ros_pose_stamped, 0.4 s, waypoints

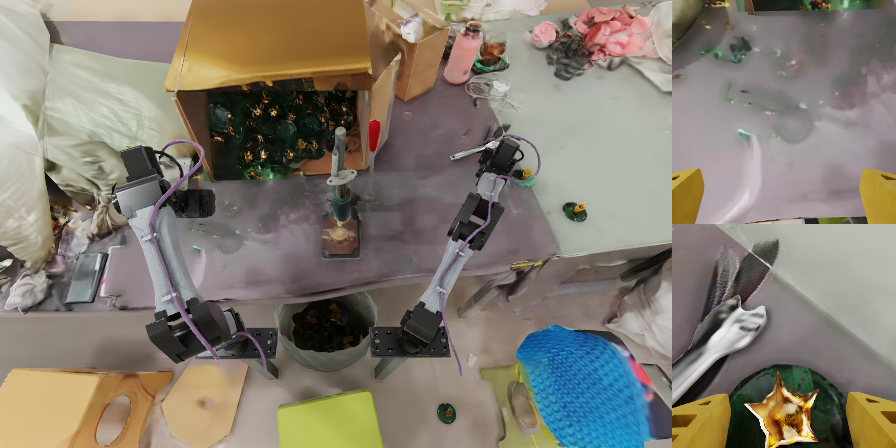R 625 -612 27, 74 -46 -49, -52 -85 0, 55. L 269 312 285, 52 0 -85, 1 -100 0, 75. Camera -192 -19 1002, 49 -2 -87, -1 -100 1
right_pose: {position: {x: 0.6246, y: -0.6122, z: 0.0273}, orientation: {x: 0.830, y: -0.235, z: 0.487, w: 0.136}}
right_gripper: {position: 0.0553}
left_pose: {position: {x: 0.2691, y: 0.3122, z: 0.2852}, orientation: {x: -0.963, y: -0.002, z: -0.270, w: 0.001}}
left_gripper: {position: 0.0753}

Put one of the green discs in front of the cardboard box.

right_pose: {position: {x: 0.6255, y: -0.6129, z: 0.0319}, orientation: {x: 0.827, y: -0.236, z: 0.491, w: 0.137}}
right_gripper: {position: 0.0552}
left_pose: {position: {x: 0.2691, y: 0.3122, z: 0.2855}, orientation: {x: -0.963, y: -0.002, z: -0.270, w: 0.002}}
